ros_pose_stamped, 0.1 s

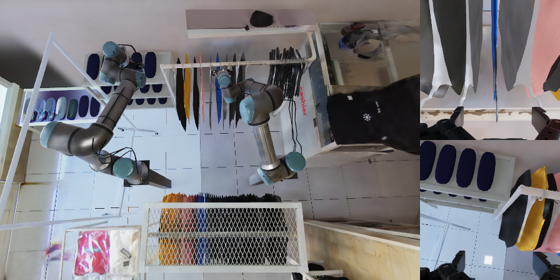R -584 -440 260, -20 6 -98, -14 99 9, 88. L -723 107 26, -69 1 -73, 0 -100 0, 88. Camera 200 -12 1492, -26 1 -96, 4 100 0
right_pose: {position: {x: -0.5835, y: -0.4403, z: 0.2604}, orientation: {x: 0.072, y: -0.992, z: -0.038, w: 0.098}}
right_gripper: {position: 0.0876}
left_pose: {position: {x: -0.7234, y: 0.1073, z: 0.0263}, orientation: {x: -0.929, y: 0.001, z: 0.371, w: 0.003}}
left_gripper: {position: 0.0876}

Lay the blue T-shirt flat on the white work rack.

right_pose: {position: {x: -0.5834, y: -0.4404, z: 0.2605}, orientation: {x: 0.072, y: -0.992, z: -0.038, w: 0.098}}
left_pose: {position: {x: -0.7272, y: 0.1072, z: 0.0050}, orientation: {x: -0.942, y: -0.002, z: 0.335, w: 0.000}}
left_gripper: {position: 0.0464}
